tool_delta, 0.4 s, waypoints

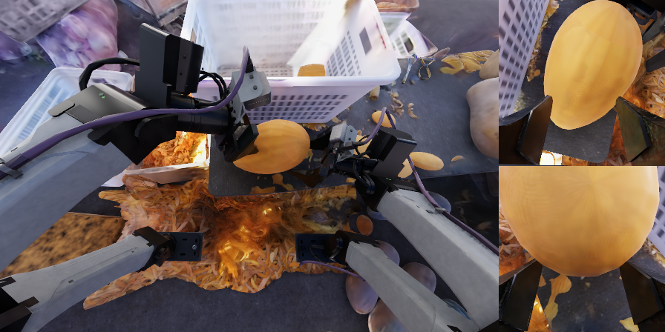R 134 427 173, -92 14 36, 37 1 93, 87. L 4 335 192, 82 53 20, 24 -1 -97, 75. Camera 564, 0 95 32, 100 0 0

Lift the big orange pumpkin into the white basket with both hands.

R507502500500501499499 L500502499500500500499
